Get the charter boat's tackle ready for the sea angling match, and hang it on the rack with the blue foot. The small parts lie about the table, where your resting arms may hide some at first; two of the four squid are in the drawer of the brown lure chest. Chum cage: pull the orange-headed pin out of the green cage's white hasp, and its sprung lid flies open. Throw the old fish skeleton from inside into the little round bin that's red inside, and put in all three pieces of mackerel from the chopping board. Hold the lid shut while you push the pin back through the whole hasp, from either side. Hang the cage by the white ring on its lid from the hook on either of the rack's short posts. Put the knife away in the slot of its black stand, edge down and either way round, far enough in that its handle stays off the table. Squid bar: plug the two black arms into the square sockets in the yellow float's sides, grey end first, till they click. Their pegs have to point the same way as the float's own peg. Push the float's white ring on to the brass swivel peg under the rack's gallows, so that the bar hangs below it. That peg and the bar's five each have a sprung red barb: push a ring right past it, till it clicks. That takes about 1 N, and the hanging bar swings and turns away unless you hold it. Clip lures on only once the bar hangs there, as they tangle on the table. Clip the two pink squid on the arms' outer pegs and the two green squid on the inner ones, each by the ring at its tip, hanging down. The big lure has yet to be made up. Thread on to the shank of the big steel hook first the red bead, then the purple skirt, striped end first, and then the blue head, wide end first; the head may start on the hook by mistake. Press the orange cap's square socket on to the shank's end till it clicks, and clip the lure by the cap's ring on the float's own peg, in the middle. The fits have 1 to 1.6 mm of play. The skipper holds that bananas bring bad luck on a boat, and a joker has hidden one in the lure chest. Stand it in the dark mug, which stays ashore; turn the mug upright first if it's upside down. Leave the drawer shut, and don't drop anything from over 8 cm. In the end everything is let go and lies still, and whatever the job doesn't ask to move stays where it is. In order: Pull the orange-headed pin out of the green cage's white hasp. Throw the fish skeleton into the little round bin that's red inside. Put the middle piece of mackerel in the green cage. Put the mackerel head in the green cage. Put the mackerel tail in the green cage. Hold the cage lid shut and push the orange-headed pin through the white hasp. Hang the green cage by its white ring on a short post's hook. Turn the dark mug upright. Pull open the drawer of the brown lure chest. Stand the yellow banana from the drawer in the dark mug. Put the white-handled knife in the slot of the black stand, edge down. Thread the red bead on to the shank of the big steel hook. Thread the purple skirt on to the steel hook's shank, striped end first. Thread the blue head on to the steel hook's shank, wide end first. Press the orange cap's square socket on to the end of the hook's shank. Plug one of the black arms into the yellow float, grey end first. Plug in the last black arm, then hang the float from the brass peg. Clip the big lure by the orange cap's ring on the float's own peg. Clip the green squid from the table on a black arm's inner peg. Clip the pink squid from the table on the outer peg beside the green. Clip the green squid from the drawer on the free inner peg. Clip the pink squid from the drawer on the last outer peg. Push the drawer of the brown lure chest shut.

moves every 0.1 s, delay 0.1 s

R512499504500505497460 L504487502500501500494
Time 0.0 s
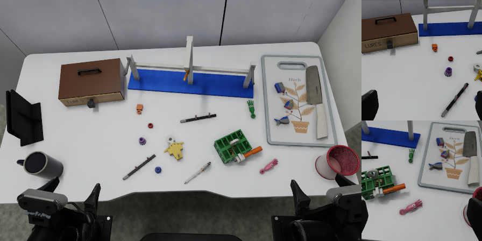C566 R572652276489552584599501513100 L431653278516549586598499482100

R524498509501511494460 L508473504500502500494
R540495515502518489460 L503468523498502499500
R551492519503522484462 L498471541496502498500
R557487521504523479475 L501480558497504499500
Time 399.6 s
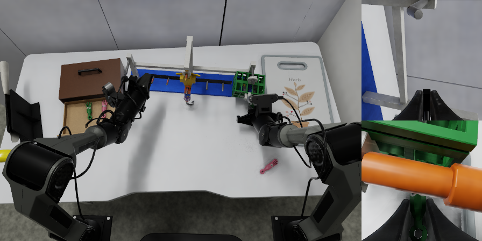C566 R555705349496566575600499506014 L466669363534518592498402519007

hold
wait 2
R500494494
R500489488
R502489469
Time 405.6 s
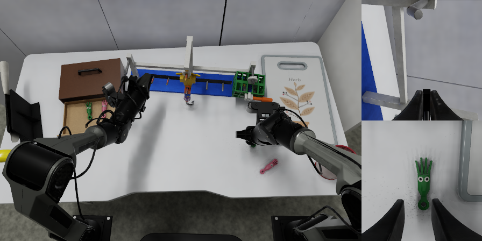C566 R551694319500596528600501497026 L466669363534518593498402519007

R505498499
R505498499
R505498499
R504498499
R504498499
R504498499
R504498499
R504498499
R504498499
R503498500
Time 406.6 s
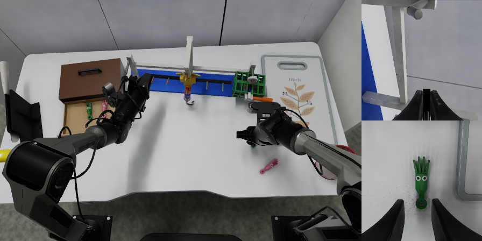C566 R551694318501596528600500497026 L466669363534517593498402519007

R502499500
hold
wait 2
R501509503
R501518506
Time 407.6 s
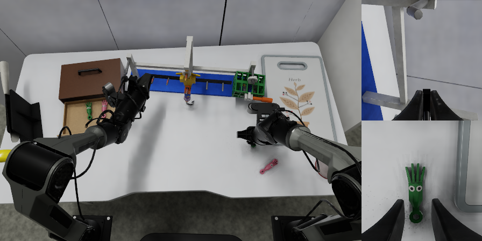C566 R553702321503596528600498496026 L466669363534517593498402519007

R498515502
R499510500
R499507499499500501473
R499506498499500500473
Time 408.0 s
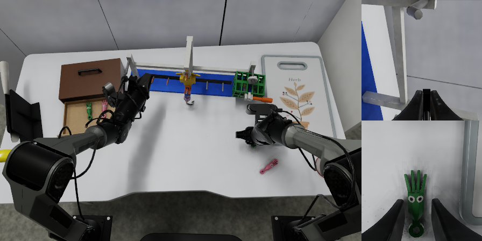C566 R553704322502596528600499496019 L466669363534517593498402519007

R499506498499500500488
R499509495
R499509495
R499509495
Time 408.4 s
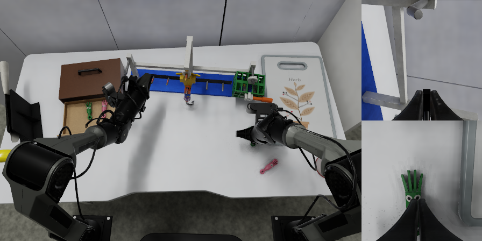C566 R553703323502596529600499496000 L466669363534517593498402519007

R499509495
R499509495
R499505495
R499501496
R499502496
R499502495
R499502496
R499502496
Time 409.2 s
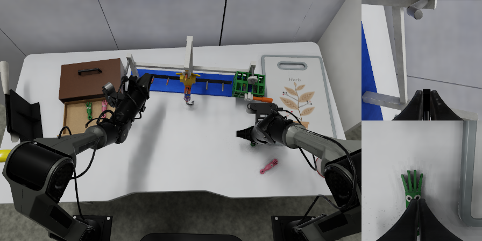C566 R553703323502596529600499496000 L466669363534517593498402519007

R499502497
R499502496
R499502497
R499502497
R499502496
R499502497
R499502497
R498502496
R499502496
R499502497
R499502497
R499502497
R499502496
R499502497
R499502497
R499502497
R499502497
R499502497
R499502497
R499502497
R500501497
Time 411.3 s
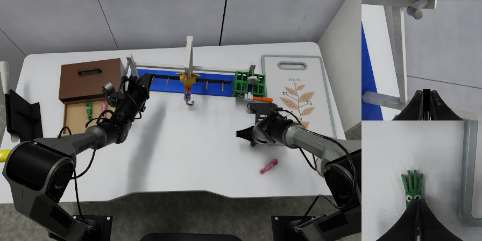C566 R553703323502596529600499496000 L466669363534517593498402519007

R500501497499500500530
R501502498499500500530
R501502498499500500520
R500502498
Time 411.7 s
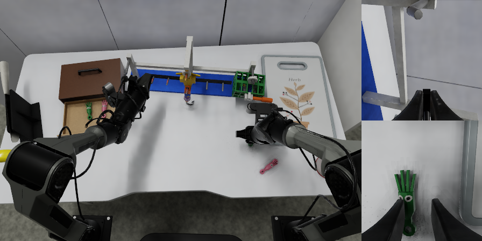C566 R552703323502596529600500496029 L466669363534517593498402519007

R500502498
R501502498
R501501499
R501501499
R500502498
R500490495
R501478492
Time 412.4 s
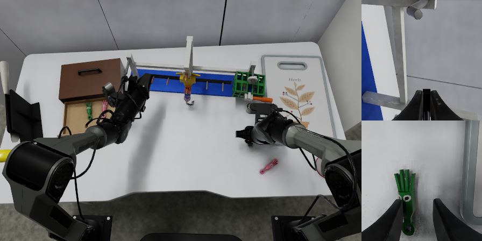C566 R552703322502596528600500496029 L466669363534517593498402519007

R501473491
R500472493
R498476496
R498479497
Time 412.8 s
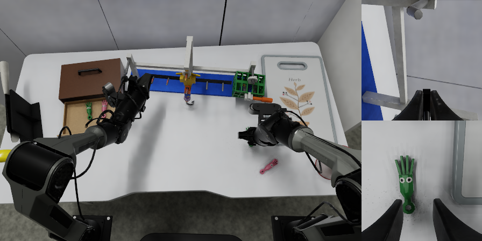C566 R553696318503597526600498495029 L466669363534517593498402519007

R498485500
R498489502
R498492504
R497493505
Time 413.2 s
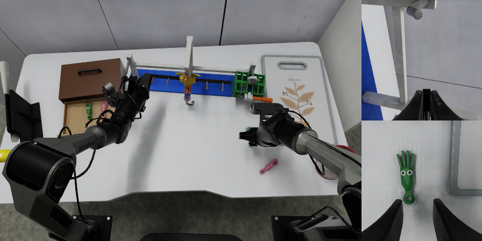C566 R553694317503597525600498495029 L466669363534517593498402519007

R497493505
R498493505
R498493504
R498493505
R498493505
R498494505
R498494504
R498493505
R498493505
R498493505
R498493505
R498494504
R498495504
R499497502
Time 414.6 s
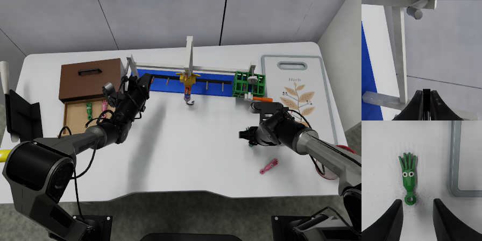C566 R553693318502596527600499496029 L466669363534517593498402519007

R499497502
R499498502
R499498502
R499498502
R499498502
R499498502
R499498501
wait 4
R498506503
R497513505500499500500
R495523508500497500500
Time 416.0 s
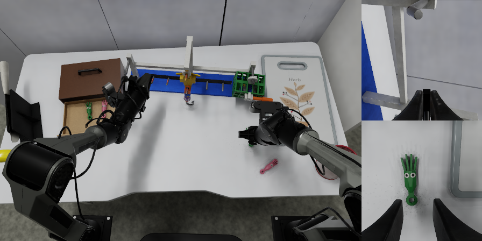C566 R552694318502596527600499496029 L466669363534517593498402519007

R493529511501496501500
R494528511501496501500
R497525508
R499521505
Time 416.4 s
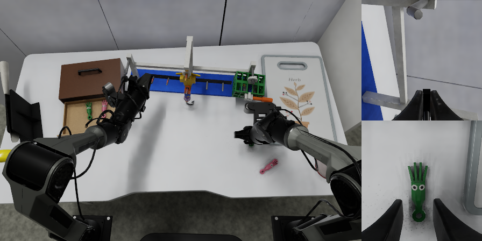C566 R550700321500596528600500500029 L466669363534517593498402519007

R501518503
R503513501
R503509500
R504507499500500500470
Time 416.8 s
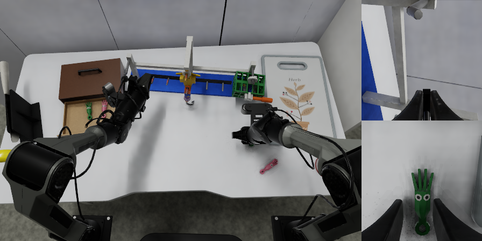C566 R549704323499596528600500501029 L466669363534517593498402519007

R504507499500501500470
R504507498499501499485
R503509497
R503509497
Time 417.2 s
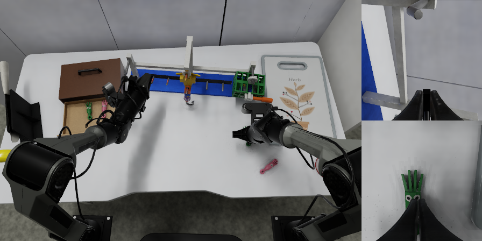C566 R549703323499596529600501501000 L466669363534517593498402519007

R503508496
R503508496
R503509496
R503505496
R504501496
R504502496
R503502497
R503502497
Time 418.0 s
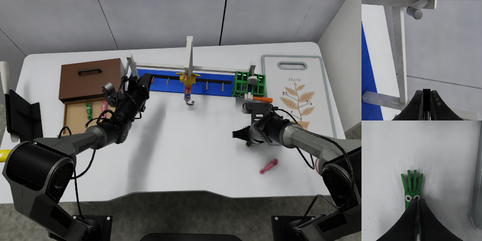C566 R549703323499596529600500501000 L466669363534517593498402519007

R503502498
R502502498
R502502498
R502502498
R502502498
R502502498
R502502498
R502502498
R502502498
R502502499
R501502499
R501502499
R501502499
R501501499
R501501499
R501502499
R501502499
hold
R501501499
R501501499
R501501499
R501501499
R501501499500500500530
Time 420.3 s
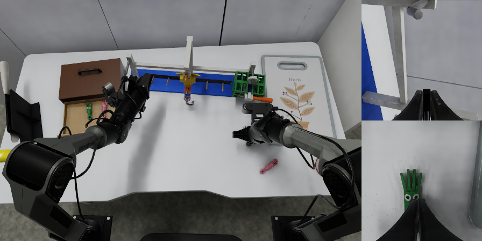C566 R550703323500596529600500501000 L466669363534517593498402519007

R501501499500500500530
R500501499500500500520
hold
R500490495
